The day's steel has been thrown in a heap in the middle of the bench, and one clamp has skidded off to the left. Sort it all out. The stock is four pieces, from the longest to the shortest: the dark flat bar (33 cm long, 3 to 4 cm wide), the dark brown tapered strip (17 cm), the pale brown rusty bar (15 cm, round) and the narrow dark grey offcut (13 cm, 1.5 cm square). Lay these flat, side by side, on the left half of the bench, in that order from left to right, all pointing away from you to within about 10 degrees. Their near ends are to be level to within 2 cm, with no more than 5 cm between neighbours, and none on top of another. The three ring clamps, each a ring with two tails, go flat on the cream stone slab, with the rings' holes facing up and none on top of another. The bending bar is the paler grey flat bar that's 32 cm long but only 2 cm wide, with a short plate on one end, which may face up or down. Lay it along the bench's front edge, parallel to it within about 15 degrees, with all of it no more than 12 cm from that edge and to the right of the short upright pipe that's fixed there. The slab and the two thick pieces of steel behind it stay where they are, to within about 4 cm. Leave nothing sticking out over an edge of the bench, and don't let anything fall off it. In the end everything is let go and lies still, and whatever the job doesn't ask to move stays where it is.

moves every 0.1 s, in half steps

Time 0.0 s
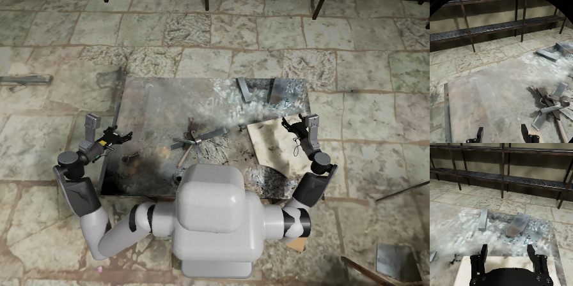C567 R589728376479530593598499522070e575751254 L402720356533556576590504457070e399727240

R508504497495496496500 L494512494
R516510495489492490500 L489524490498502501500
R532518491479486483495 L474554479494502502495e499478458
R543524489472480480495 L461576470489504502495e498468446
R553524489470478477493 L449604459485504503492
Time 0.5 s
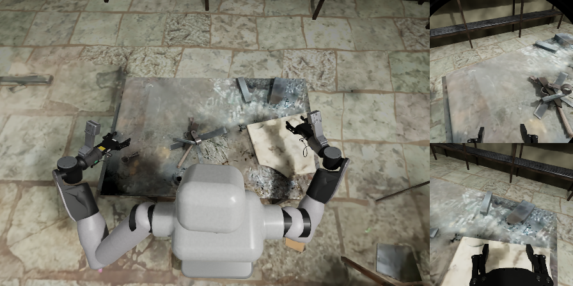C567 R595733373472548583593493536065e592744254 L396732352535559573589504454066e399724233

R552524488470476477495 L446612454487506502494
R549524487471472481494 L447618451487504502492e495464460
R549526487472470483500e610394504 L445618452485504503494e486456468
R552526488472470483494e601382508 L450610454485506503493
R557532484471468481495 L456594462487504502500
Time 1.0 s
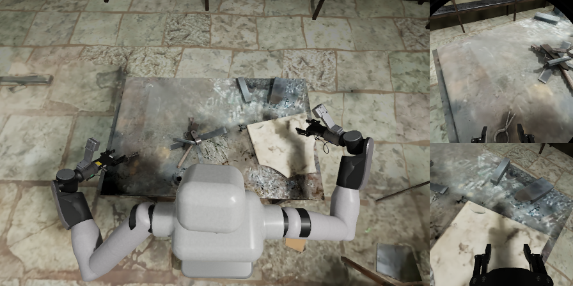C567 R606740370460571558578492562056e618721257 L383759341537567564586502449055e398718226

R553528486472468487494 L471564474491502501500e482472498
R552524488475468490500 L482540483494502499500e479468497
R541514492483476492500e536402534 L491524487
R538508496488486493500 L497510495
R522502497494494494500
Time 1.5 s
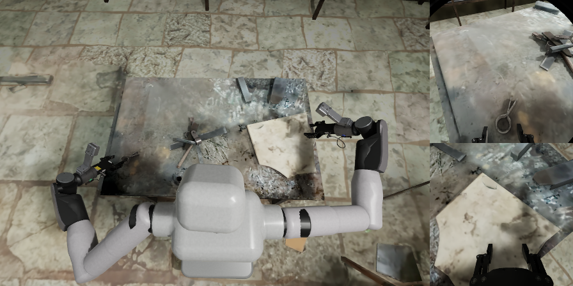C567 R614745367454581536561500579052e628700265 L379767338538569561585500448054e395714226

R510496501 Le494488499
R503496501 Le493488497
hold
hold
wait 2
L497512495
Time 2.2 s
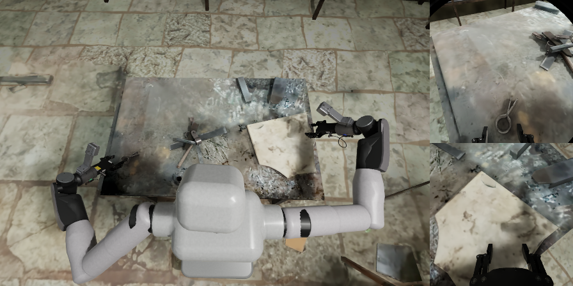C567 R615744367455582535561500579052e628698266 L379767338538569561585500448054e395713226

L493522490500496500500
L498542497
L506556506500496500500e501506504
L514550517e496506512
L518538524
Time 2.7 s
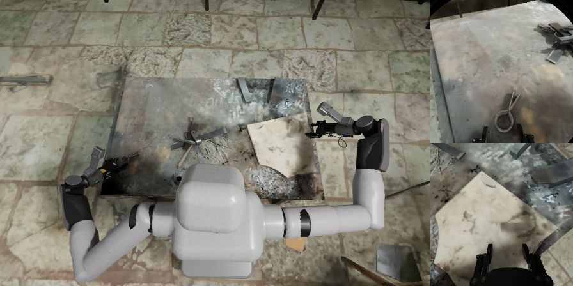C567 R615744367455582535561500579052e628698266 L380777338535570562587500451054e395714227

L515524526
L512516521
L507510514
L505508511
L502504506500500500468
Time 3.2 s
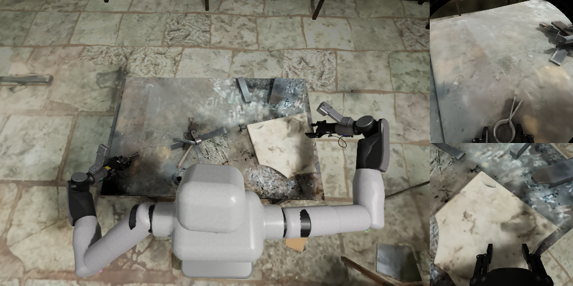C567 R615744367455582535561500579052e628698266 L383782343536569562587500450048e394716230

L499500503500500500468
L498498501500500500480
L498498501500500500487
L498498501500500500487
L501498502500500500487
L500482500
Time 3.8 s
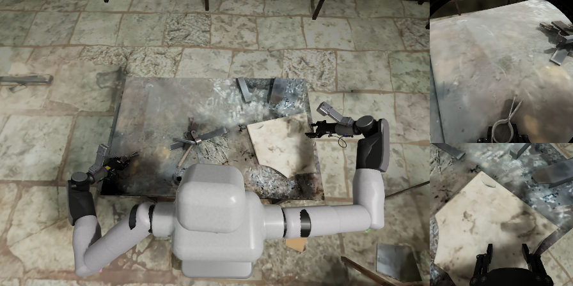C567 R615744367455582535561500579052e628698266 L382781343536570562587500450036e394716230

L500464500
L500454500
L500454500
L500474500
L501492502
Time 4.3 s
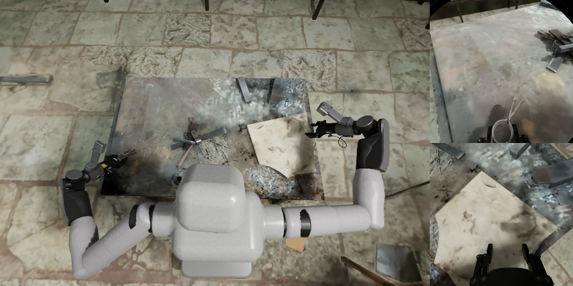C567 R615744367455582535561500579052e628698266 L382773343536569562587500450036e394714229

hold
hold
L514488500
L526478502
L550458508
L573442509
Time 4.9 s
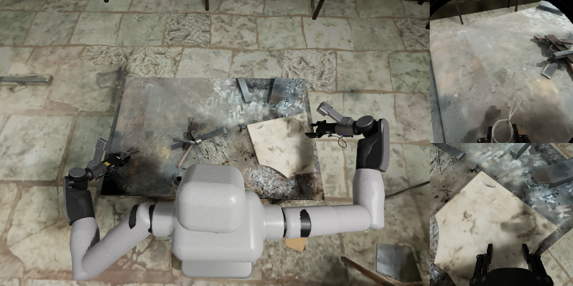C567 R615744367455582535561500579052e628698266 L390767344536570562587499451036e395714227

L601436512501506497490
L617438514501508497490
L628454516501508497490
L635468516502508496490
L640478516501510494490
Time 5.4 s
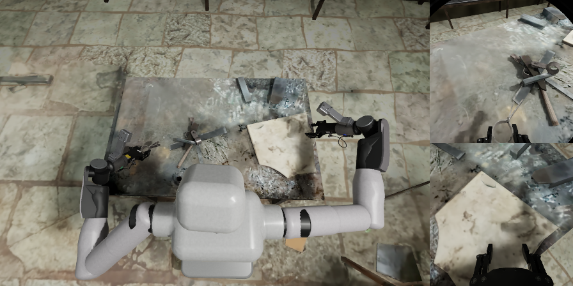C567 R615744367455582535561500579052e628698266 L420756348540569560585497447036e396717228

L641478518502510492490
L639478519503510493490
L641478518501510494490
L641478518501510494490
L642476519503510493490
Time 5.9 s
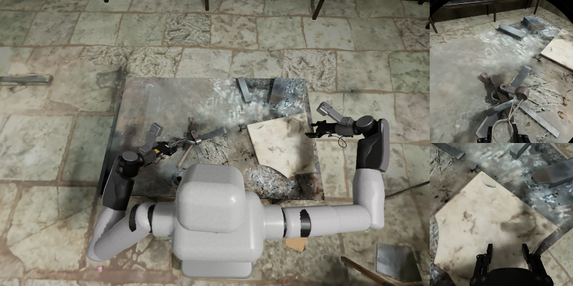C567 R615744367455582535561500579052e628698266 L451753352546568556581493442036e398726239

L644480518503510493490
L646480519504510495490
L646480519504510495490e534540602
L648482518504510495490e519518612
L638492517504508502490
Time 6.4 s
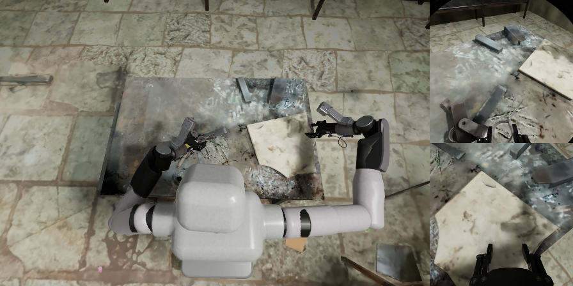C567 R615744367455582535561500579052e628698266 L489751357551567554577491437036e409739265

L641492518504508502490
L644494515503508501490
L644496515503508501490
L646498514501508502490e604512585
L643500514501506504490e608502577
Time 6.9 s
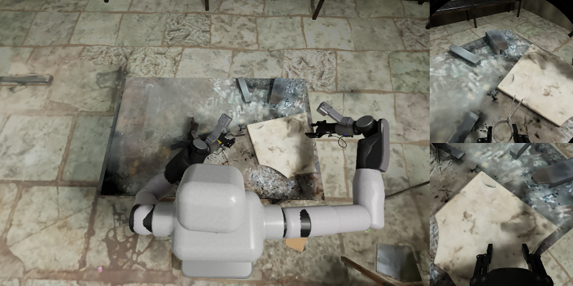C567 R615744367455582535561500579052e628698266 L524751361552568553575495434036e431744288

L641500518503506505490
L643500514502506503490
L637504515502504506490
L637504515501506504490
L609520512e561458553
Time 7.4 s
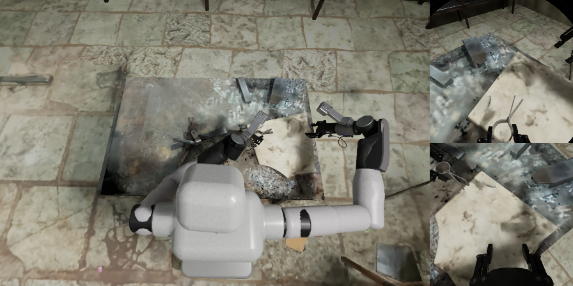C567 R615744367455582535561500579052e628698266 L558754365551569551572498431036e457740301

L579538510502502503490e534460547
L542558509503502505490
L523562502
L506568501
L498572501e487496509
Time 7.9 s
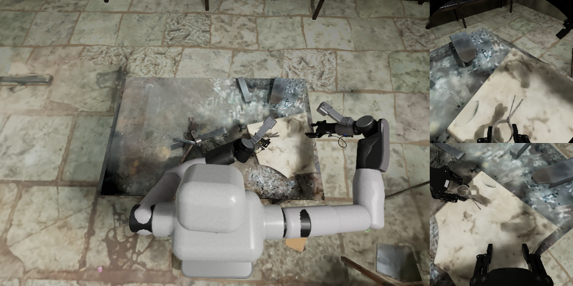C567 R615744367455582535561500579052e628698266 L567768366551569551571499430036e459736306

L497562499e488494508
L497550502
L501528502
L500518500
L500508500500500500514
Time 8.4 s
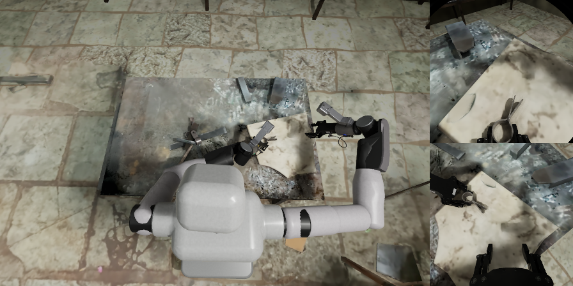C567 R615744367455582535561500579052e628698266 L566777367551569551571500430036e458736307

L500504500500500500512
L502500499500500500508e498492511
Le498492511
hold
hold
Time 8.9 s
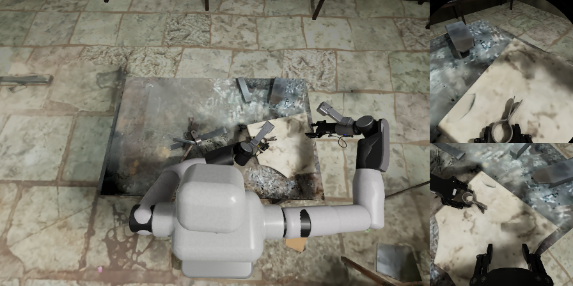C567 R615744367455582535561500579052e628698266 L567778367551569551571500430046e457735308

hold
hold
hold
hold
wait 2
L496484498
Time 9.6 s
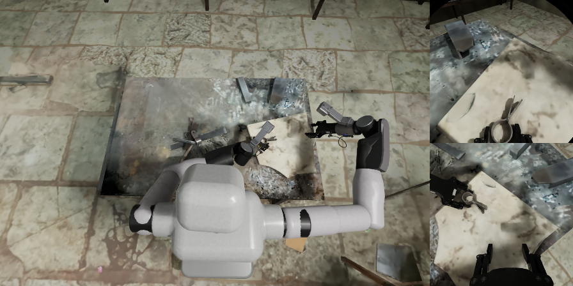C567 R615744367455582535561500579052e628698265 L566778366550570551571500430046e456734308

L495470496
L471450495499502503500
Re506474498 L446442497497504507500
Re508468497 L412434505498508511500
R506500498 L393430505497510514500
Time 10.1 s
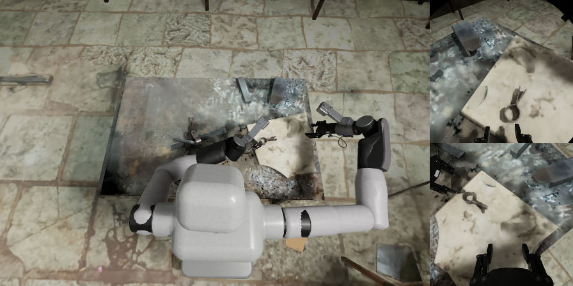C567 R615745367456582535561500579052e629695265 L552766365547575546568503426046e447733310

L378440511497510514500e406466524
R497500502 L374450509497510514500e397454525
Re504474499 L362462516498510518500
Re506472498 L365468512497512517500
R492498505503498498500 L363476511495512515500e371390515
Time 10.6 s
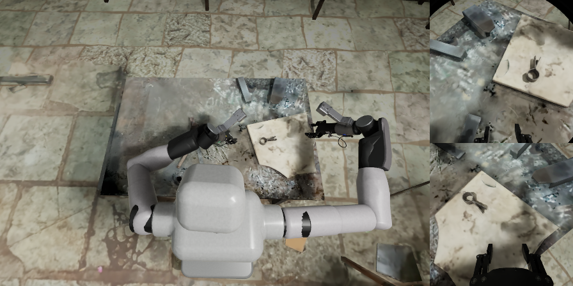C567 R615744367455582536561499579052e629693265 L520757365542584535558506419046e421720313

R469494515508496497500 L357482512496512519500e375374503
R429494523513492494493 L356486513496512519500
R397492529519490492493 L356490513496512519500
R370496521514494493493 L357494508493512519500
R357502512508498495500 L357496508492512517500
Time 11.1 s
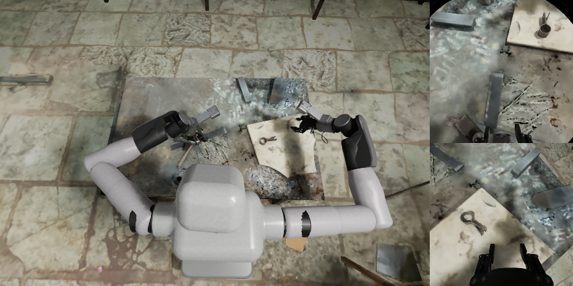C567 R594742374461580545558484580044e629695265 L484755366532592524545508411046e396694307

R344506500504500499500 L360498509494512516500
R343508491499504503500 L357500508492512517500
R343512479493508504500 L359502507491512515500
R341512473493512507500 L358502510490512514500
R339514467489512509500 L359504507490512514500
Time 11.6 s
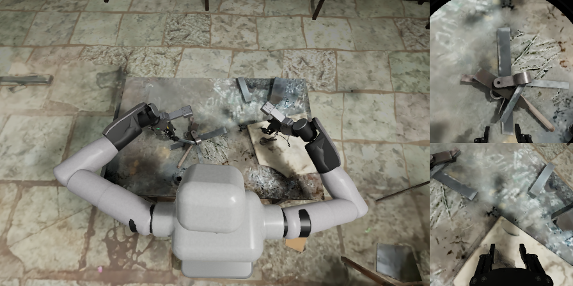C567 R558744372465580548568487572043e622710275 L449756367522597512531505405046e385679296

R338518461486512512500 L360504506490512514500
R347520460486516504500 L373506504490510511500
R335526453482520502500e450498610 L387506507492508510500
R315532440478524503500e422512628 L421506504494506509500
R296538430475528502500e395514646 L451504501496504505500
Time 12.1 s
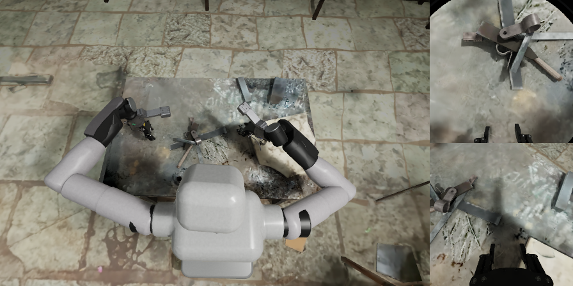C567 R533744370462579549576497564043e617711287 L423757368514599504522501402046e383676291

R284544419470530498500e369512658 L478502500
R280550410468532495500e343510661 L491500501
R295552407467530490500e338480654
R319550411472524490500e345442640
R388530442486508490500e401436586
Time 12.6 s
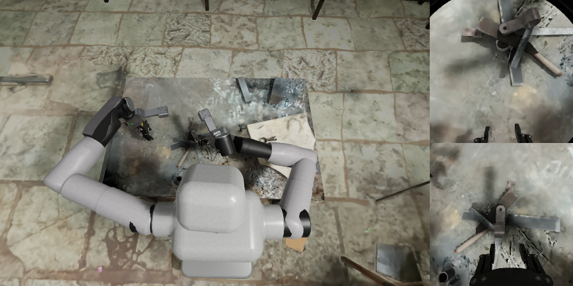C567 R489749357466584543589513544043e588711317 L420757368514599503521500402046e383676290

R459520481495504489500
R497520492498504489500 Le502486503
R511522491497500492500e500480507 Le502486503
R520520494496500491500
R524520496498502489500
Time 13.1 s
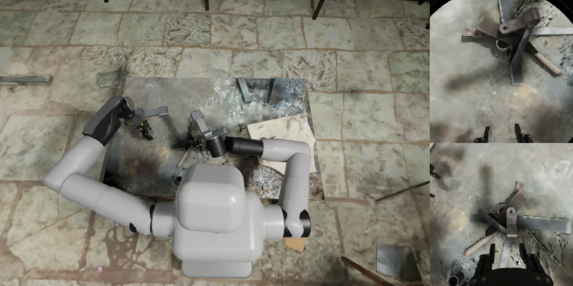C567 R481749356468584543590513542043e581706322 L420757368514599503521500402046e383674291

R523522495499502491500
R521522491496500491500
R515514497497500495500
R510506501
R506506498
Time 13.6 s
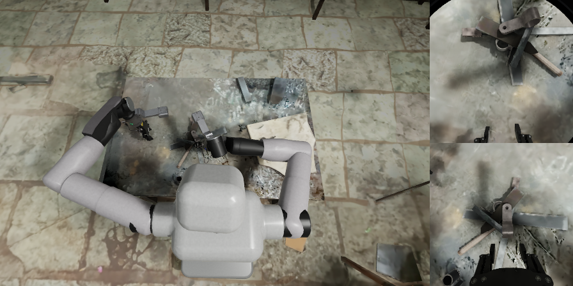C567 R483751355471586542590510542043e582705322 L420757368514599503521500402046e383674291

hold
hold
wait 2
R496516508
R493530514
R487548520499498498500e493490507
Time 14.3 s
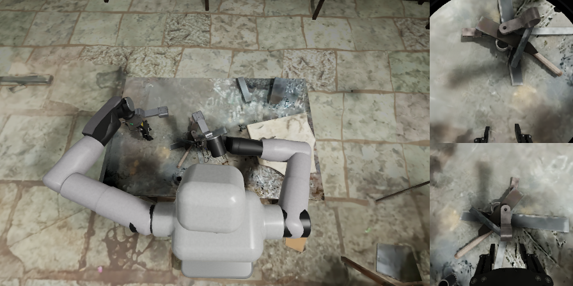C567 R483754357471586542590510542043e582706322 L420757368514599503521500402046e383674291

R481558522e487488509
R488546525
R489536517
R489524509
R492516503e494486506
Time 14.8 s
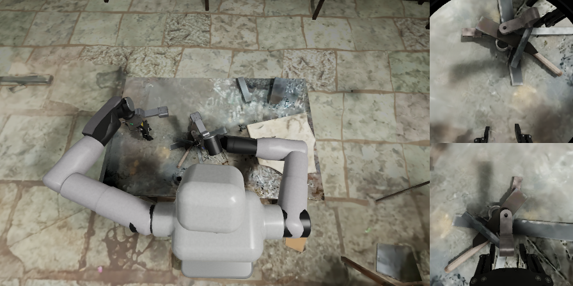C567 R480765362471586541590510542043e579705323 L420757368514599503521500402046e383674291

R493510500498498501468e498478508
R498502504500498500468
R499500503502500499480
R498500501500500500487
R497500499500500500487
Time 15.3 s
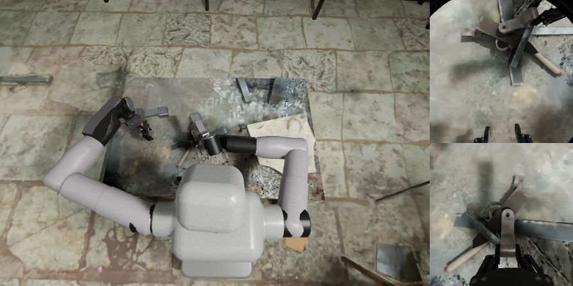C567 R479766362471586541590510543025e578702324 L420757368514599503521500402046e383674291

R497500499500500500487
R499482498
R499464498e503468508
R497450502e504460509
R502448506
R501468504
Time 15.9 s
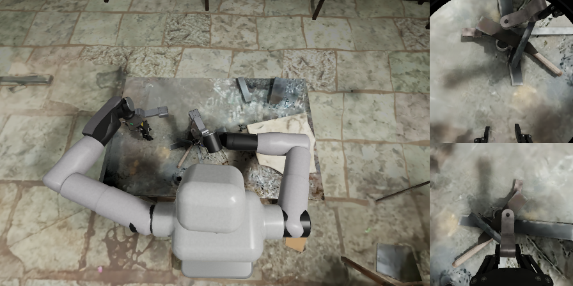C567 R479758362471587540590510543025e578697326 L420757368514599503521500402046e383674291

R501486504
hold
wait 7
R514498500502500496490
R532496501503500493490
R566498502507502486490
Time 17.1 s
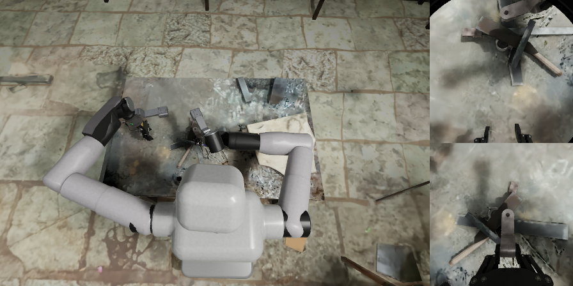C567 R482756362472586542590508543025e580695325 L420757368514599503521500402046e383674291

R598498503510504479490
R620502500511502473490
R634504503512502468490e561452479 Le502484503
R638510503514502467490e558450476 Le504482502
R638510505514502467490
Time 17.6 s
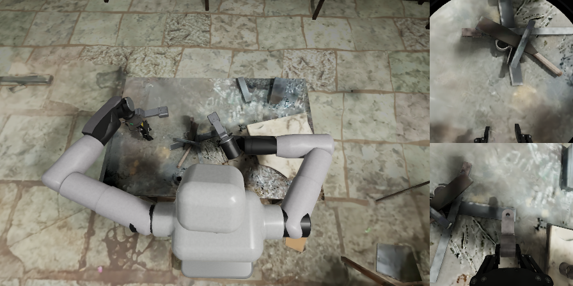C567 R516757363498585553589477540025e596686319 L420757368514599503521500402046e384672291

R640516501511502466490
R640518501511504466490
R639518500511504466490e545456466
R639514500511502466490
R640512501511502466490 Le505484504
